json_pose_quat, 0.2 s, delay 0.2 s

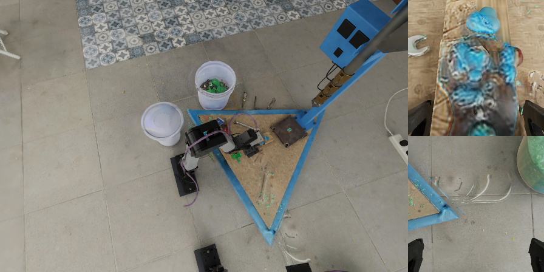R 277 -276 307, 49 -1 -87, -2 -100 0, 90. L 393 274 15, 69 7 -72, 11 -99 1, 76. Camera 27 7 1054, 11 35 -93, 96 -30 0
{"right": {"position": [0.277, -0.276, 0.307], "rotation": [0.001, 0.968, -0.011, 0.252], "gripper": 0.090}, "left": {"position": [0.393, 0.274, 0.015], "rotation": [0.015, -0.925, -0.052, -0.375], "gripper": 0.076}}

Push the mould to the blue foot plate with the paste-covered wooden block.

{"right": {"position": [0.276, -0.276, 0.307]}, "left": {"position": [0.402, 0.275, 0.019], "rotation": [0.020, -0.917, -0.050, -0.396], "gripper": 0.078}}
